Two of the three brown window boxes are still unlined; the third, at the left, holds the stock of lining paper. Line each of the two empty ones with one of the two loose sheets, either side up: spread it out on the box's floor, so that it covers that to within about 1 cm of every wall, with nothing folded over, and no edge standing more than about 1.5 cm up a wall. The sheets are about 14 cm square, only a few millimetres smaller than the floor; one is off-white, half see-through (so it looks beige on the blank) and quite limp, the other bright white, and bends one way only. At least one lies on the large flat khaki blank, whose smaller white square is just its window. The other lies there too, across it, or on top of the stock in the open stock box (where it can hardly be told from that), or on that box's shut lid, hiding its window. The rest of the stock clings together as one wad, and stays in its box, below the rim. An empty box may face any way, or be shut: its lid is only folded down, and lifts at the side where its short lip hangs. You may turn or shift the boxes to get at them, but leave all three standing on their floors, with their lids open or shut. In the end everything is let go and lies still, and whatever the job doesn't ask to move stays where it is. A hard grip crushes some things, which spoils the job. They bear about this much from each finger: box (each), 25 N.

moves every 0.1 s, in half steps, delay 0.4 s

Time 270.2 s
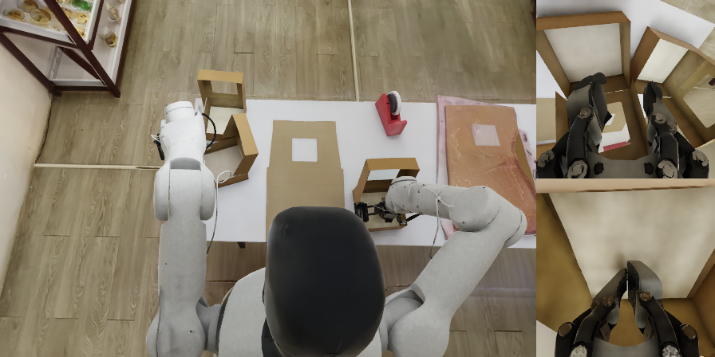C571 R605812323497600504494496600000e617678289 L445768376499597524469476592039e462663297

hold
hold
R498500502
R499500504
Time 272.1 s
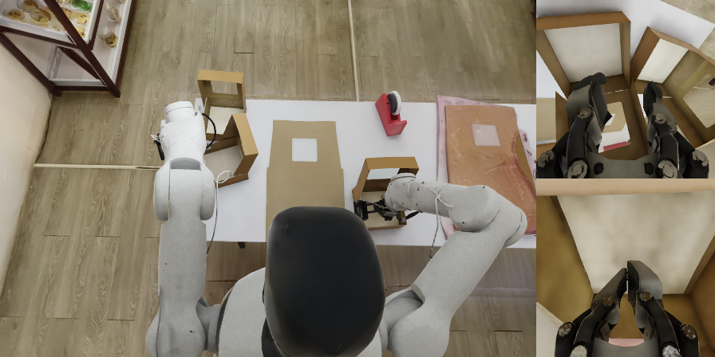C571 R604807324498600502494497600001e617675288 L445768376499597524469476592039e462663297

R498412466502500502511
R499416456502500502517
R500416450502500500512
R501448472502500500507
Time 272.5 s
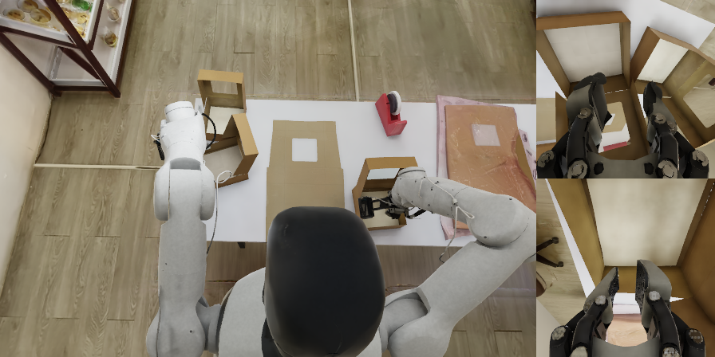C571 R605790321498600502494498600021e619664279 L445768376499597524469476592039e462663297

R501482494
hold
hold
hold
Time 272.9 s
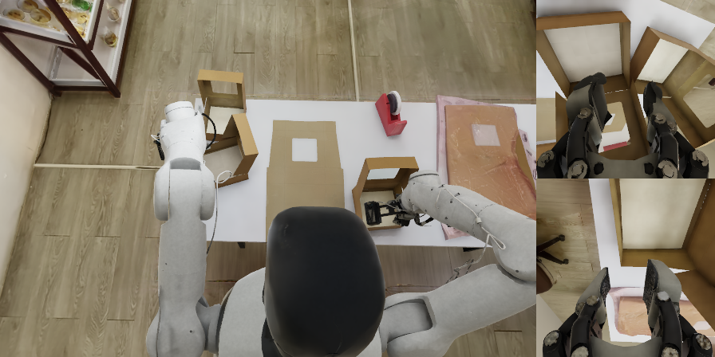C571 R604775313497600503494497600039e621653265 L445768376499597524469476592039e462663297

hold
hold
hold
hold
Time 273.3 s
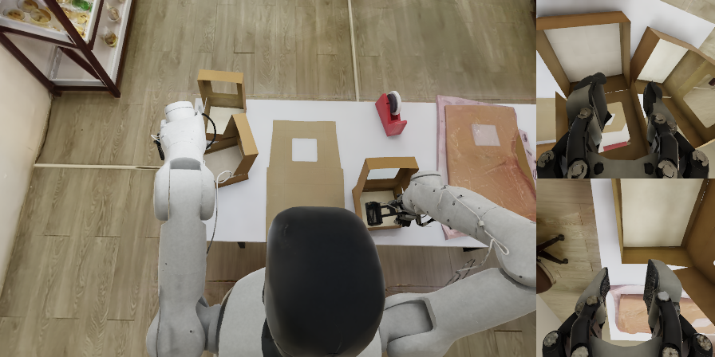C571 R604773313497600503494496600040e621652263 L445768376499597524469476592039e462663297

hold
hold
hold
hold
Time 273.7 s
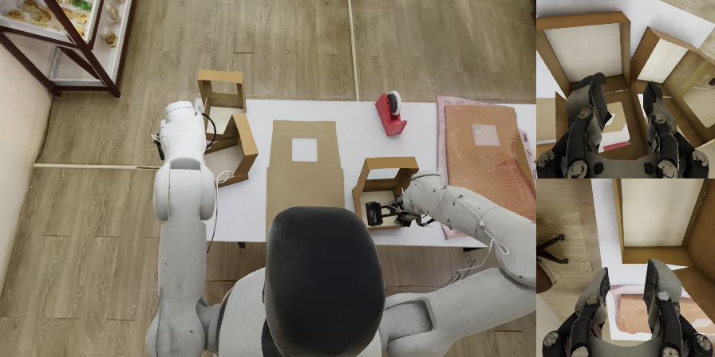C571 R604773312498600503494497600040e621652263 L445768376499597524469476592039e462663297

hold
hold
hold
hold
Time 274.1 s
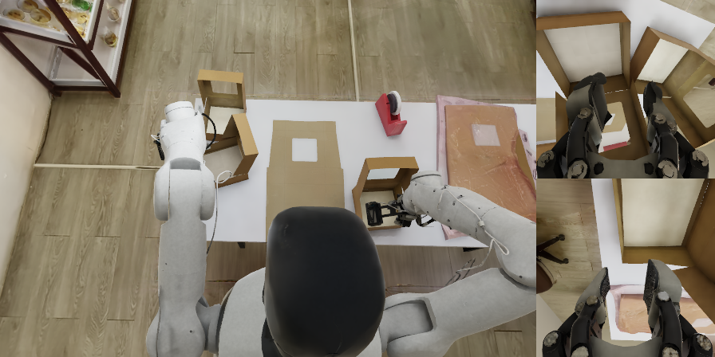C571 R604773312498600503494497600040e621652263 L445768376499597524469476592039e462663297

done
